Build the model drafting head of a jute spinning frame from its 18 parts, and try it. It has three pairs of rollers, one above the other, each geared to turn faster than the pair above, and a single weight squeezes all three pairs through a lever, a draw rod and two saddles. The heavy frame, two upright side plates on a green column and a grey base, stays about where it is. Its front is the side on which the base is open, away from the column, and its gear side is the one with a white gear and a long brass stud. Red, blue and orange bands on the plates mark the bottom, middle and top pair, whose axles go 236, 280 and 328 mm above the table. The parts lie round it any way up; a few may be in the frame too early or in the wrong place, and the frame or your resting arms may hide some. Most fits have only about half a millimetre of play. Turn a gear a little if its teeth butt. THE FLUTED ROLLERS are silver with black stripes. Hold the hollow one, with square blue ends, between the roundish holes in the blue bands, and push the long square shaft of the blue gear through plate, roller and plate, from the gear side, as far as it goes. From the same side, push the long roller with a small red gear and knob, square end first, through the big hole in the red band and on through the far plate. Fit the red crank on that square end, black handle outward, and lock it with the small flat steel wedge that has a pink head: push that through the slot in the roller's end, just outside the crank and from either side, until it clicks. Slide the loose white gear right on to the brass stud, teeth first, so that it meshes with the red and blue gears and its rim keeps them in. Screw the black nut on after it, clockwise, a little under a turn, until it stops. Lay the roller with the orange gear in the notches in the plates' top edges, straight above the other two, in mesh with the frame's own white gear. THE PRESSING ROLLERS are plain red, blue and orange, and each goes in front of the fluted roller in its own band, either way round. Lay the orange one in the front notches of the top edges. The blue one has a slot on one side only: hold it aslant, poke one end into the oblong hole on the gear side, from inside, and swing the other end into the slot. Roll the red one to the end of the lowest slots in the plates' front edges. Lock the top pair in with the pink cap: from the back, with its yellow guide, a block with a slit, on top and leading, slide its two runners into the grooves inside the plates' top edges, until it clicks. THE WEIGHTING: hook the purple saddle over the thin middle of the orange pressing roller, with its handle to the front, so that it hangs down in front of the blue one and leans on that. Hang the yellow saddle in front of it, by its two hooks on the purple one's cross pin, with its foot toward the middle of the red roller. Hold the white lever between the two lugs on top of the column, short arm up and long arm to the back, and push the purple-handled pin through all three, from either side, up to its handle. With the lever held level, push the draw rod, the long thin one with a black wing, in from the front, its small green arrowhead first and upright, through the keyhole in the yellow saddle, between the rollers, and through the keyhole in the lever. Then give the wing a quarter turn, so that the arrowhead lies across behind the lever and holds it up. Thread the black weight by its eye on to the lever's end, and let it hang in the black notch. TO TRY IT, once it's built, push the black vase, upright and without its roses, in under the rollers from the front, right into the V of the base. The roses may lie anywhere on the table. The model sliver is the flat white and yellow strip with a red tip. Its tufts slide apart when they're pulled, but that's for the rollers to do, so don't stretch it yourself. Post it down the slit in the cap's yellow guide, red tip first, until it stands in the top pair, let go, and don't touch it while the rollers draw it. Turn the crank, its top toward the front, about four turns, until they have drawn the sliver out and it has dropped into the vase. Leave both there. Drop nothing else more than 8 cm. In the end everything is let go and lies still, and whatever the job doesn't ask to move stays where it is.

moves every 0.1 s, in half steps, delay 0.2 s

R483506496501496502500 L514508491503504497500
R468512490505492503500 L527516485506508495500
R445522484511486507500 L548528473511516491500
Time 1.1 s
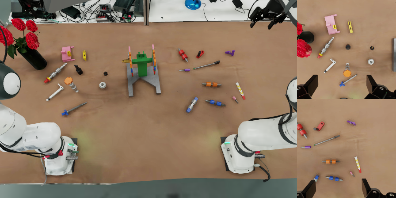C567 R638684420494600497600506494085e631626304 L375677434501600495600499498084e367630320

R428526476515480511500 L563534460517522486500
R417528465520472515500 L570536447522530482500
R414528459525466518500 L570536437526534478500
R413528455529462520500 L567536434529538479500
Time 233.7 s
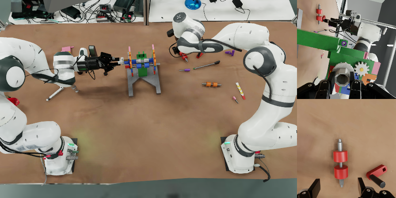C567 R562772454522597512587475541072e620665362 L458729407600499507498402522027e367635332

L498500494
L501500494
L501500494
L501500494
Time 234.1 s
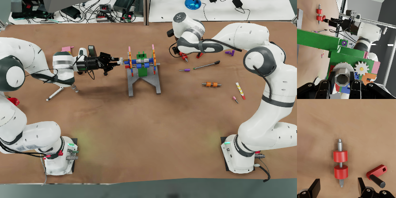C567 R562772454522597512587475541072e620665362 L457729407600499507498402522027e366635332

L501500494
L501500494
L501500494
L501500494
L501500494
L502500496
L502500496
L502498496
L502498496
L506498495503504500490
L509496495508508501490
L509496495507508502490
L510496497506506501490
L510494499
L510496499
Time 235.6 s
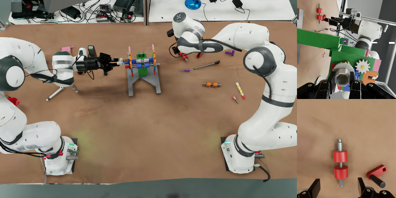C567 R562772454522597512587475541072e620665362 L457730406600500505499402519027e366635332

L510496499
L510496499
L510496499
L510496499
L510496499
L508498501
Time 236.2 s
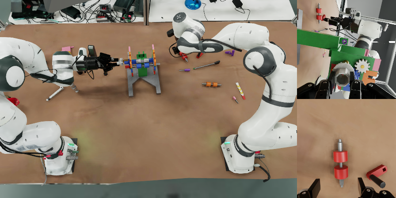C567 R562772454522597512587475541072e620665362 L457729406600500505499402518027e366635332

L507500499
L507502499
L509502498
L507502499
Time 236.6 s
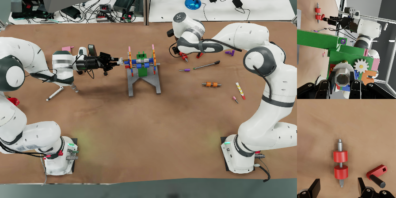C567 R562772454522597512587475541072e620665362 L458729406600500504499402518027e366635332

L507502499
L507502499
L507504499
L507504499
L507504499
L507502499
L504502499
L504502499
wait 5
L507500502
L511500504
L511500504
L510502502
L507502502
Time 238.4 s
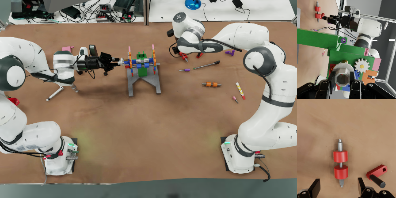C567 R562772454522597512587475541072e620665362 L459729406600499503499402518027e367635332

L507502502
L507502502
L507502502
L507502502
L507502502
L507502502
L507502502
L507500502
L506500501
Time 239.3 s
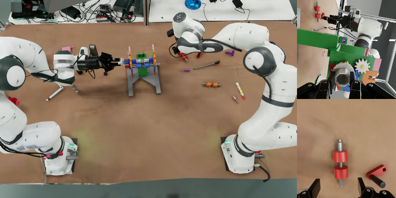C567 R562772454522597512587475541072e620665362 L459729406600500503500402518027e367635333

L503500497
hold
L493500498
L492500496
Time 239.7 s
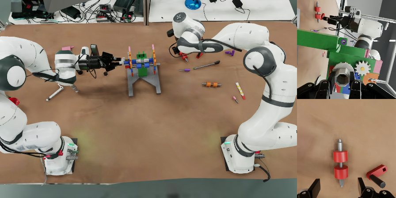C567 R562772454522597512587475541072e620665362 L461729407600500504499402518027e367635333

L490500498
L497500497
L503500497
L509500498
L504500499
hold
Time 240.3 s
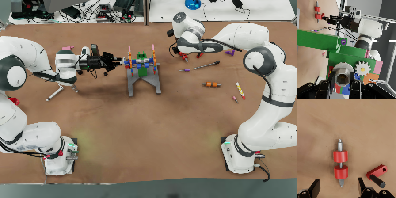C567 R562772454522597512587475541072e620665362 L462729407600500504499402518027e367636333

L495500497
L492500496
L492500496
L492500496
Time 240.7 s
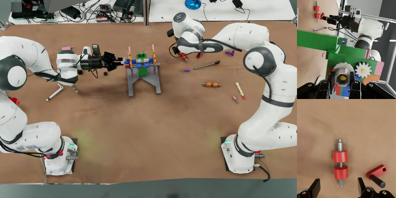C567 R562772454522597512587475541072e620665362 L463729407600500504499402518027e368636333

L492500496
L492500496
L492500496
L492500496
L492500496
L492500496
L492500496
L497500497
L503500497
L509500498
L512500498
L512500498
L512500498
L512500498
L512500498
L510500499
L509500498
L509500498
L507500499
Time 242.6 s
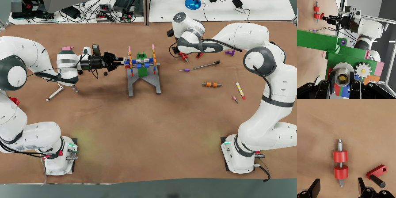C567 R562772454522597512587475541072e620665362 L464729407600500504499402519027e368636333

L507500499
L507500499
L507500499
L507500499
L507500499
L507500499
L506500498
L504500499
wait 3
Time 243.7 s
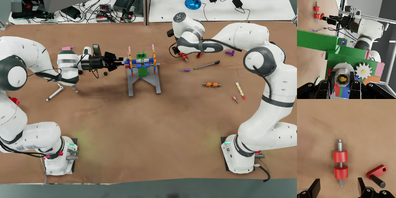C567 R562772454522597512587475541072e620665362 L464729407600500504499402518027e368636333

L509500498
L514500498
L514500498
L512500498
L507500496
L505500496
L503500497
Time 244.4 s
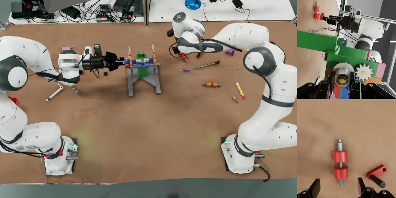C567 R562772454522597512587475541072e620665362 L466729407600501504500402518027e368636333

L503500497
L503500497
L503500497
L503500497
L503500497
L503500497
L503500497
L503500497
L503500497
L509500498
L514500498
L516500497
L516500497
L516500497
L516500497
L516500497
L516500497
L516500497
L516500497
L516500497
L516500497
L516500497
L516500497
L516500497
L516500497
L513500497
L512500495499504498490
L512500495
L512500495
L512500495
L512500495
L512500495
L512500495
L512500495
L512500495
L512500495
L512500495
L512500495
L512500495
L512500495
L516498494506504498490
L518498493512504498490
L518498493512504498490
L518498493507504499490
L515498493
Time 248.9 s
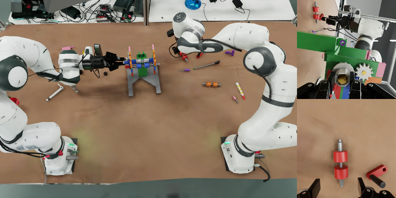C567 R562772454522597512587475541072e620665362 L466729407600500504500401514027e369636334

L511498491
L509498492
L506498492
L506498492
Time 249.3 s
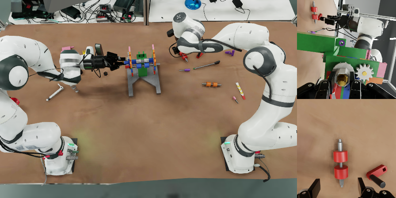C567 R562772454522597512587475541072e620665362 L468729407600500503499401514027e369636335

L506498492
L506498492
L506498492
L506498492
L506498492
L506498492
L506498492
L508500494
L510502497500500500490
L510502497
L509502498
L507500496
L507500496
L507502496
L507502496
L507502496
L507502496
L507502496
L507502496
L506502498
L506502498
L506502498
L509500495496500501490
L513500494489502499490
L512500495489502499490
L512500495490502501490
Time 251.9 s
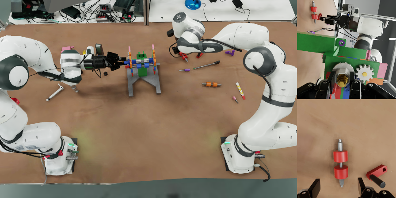C567 R562772454522597512587475541072e620665362 L468729407600500504499401514027e369637335

L512500495493502501490
L512500495494502499490
L512500495
L512500495
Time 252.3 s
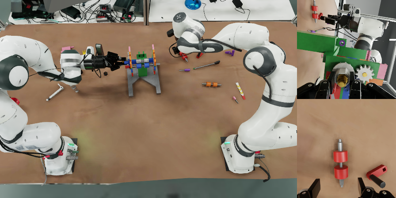C567 R562772454522597512587475541072e620665362 L468729407600500504499401516027e369637335

L512500495
L512500495
L512500495
L512500495
L512500495
L512500495
L512500495
L516498494500502500490
L519498492506502501490
L519498492506502501490
L519498492
L519498492
L519498492
L519498492
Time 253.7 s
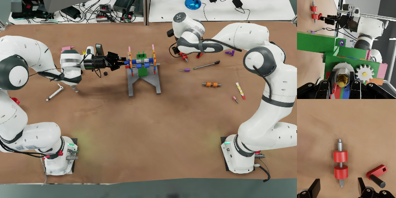C567 R562772454522597512587475541072e620665362 L468729407600500504499401514027e369637335

L519498492
L519498492
L519498492
L519498492
L519498492
L519498492
L519498492
L519498492
L519498492496502501490
L519498492490502501490
L519498492483502498490
L519498492479502499490
L519498492483502498490
L519498492489502499490
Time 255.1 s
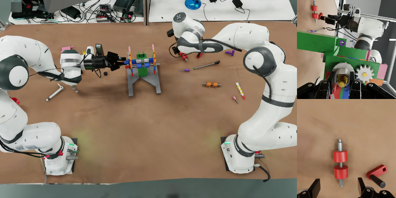C567 R562772454522597512587475541072e620665362 L468729407600500504499402518027e369637335

L519498492492502499490
L519498492493502498490
L519498492493502498490
L519498492493502498490
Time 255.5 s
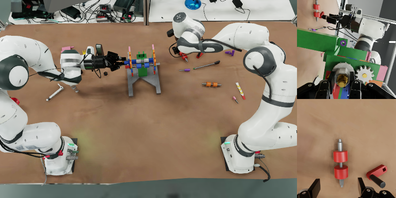C567 R562772454522597512587475541072e620665362 L468729407600500504499402521027e369637335

L519498492493502498490
L519498492493502498490
L519498492493502498490
L519498492494502499490
L519498492494502499490
L519498492494502499490
L519498492494502499490
L519498492503502500490
L519498492513502500490
L519498492521502501490
L518498493527502501490
L519498492520502502490
L519498492511502501490
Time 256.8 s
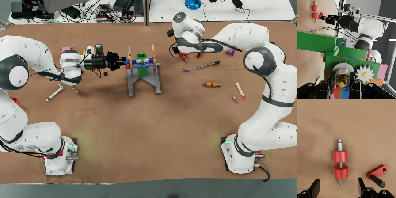C567 R562772454522597512587475541072e620665362 L468729407600499504499401513027e369637335

L519498492506502501490
L519498492
L519498492
L519498492
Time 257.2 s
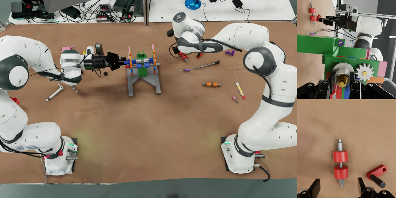C567 R562772454522597512587475541072e620665362 L468729407600499504499400509027e369637335

L519498492
L519498492
L519498492
L519498492
L519498492
L519498492
L519498492
L519498492494502499490
L519498492487502500490
L519498492479502499490
L519498492473502499490
L519498492469502497490
L519498492469502497490
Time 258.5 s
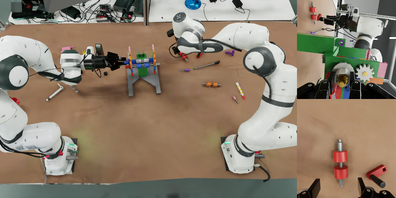C567 R562772454522597512587475541072e620665362 L468729407600500504499401515027e369637335

L519498492476502496490
L519498492485502497490
L519498492490502498490
L519498492490502498490
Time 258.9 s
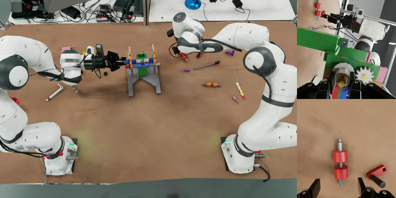C567 R562772454522597512587475541072e620665362 L468729407600500504499403525027e369637335

L519498492493502498490
L519498492493502498490
L519498492493502498490
L519498492493502498490
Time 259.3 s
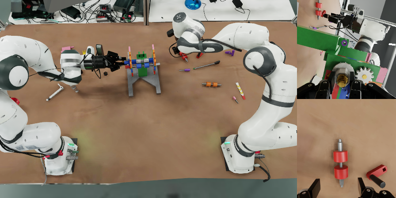C567 R562772454522597512587475541072e620665362 L468729407600500504499404526027e369637335

L519498492493502498490
L519498492493502498490
L519498492493502498490
L519498492493502498490
L519498492493502498490
L513498494496502498490
L506498495
L502500496497500500490
L495500497
L490500498500500500490
L487500497
L487500497
L487500497
L487500497
L487500497
L487500497
L487500497
L487500497
L487500497
L489500499
L490500498
L492500499
L493500498
L494500499
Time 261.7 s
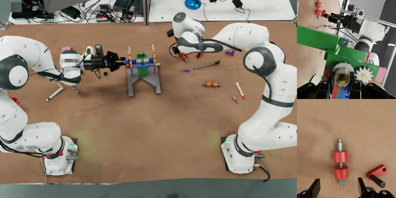C567 R562772454522597512587475541072e620665362 L467729407600499504498404527027e369637335

L494500499
L494500499
L494500499
L494500499
L494500499
L496500498
L496500498
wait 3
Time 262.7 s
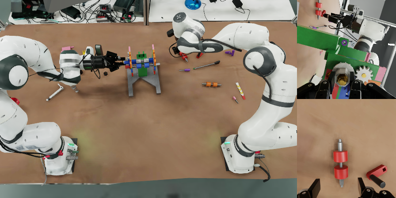C567 R562772454522597512587475541072e620665362 L467729407600499504498404526027e368637335

L502500499510500502490
L506500498520500502490
L506500498517500502490
L506500498511500501490
L506500498
L506500498
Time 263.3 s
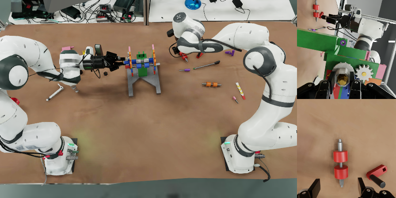C567 R562772454522597512587475541072e620665362 L467729407600499504498402519027e368637335

L506500498
L506500498
L506500498
L506500498
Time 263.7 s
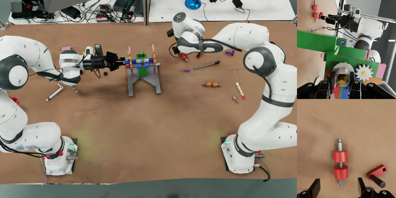C567 R562772454522597512587475541072e620665362 L467729407600499504498402518027e368637335

L506500498
L506500498
L506500498
L506500498
L506500498
L506500498
L506500498
L506500498
L506500498
L506500498
L505500496
L505500496
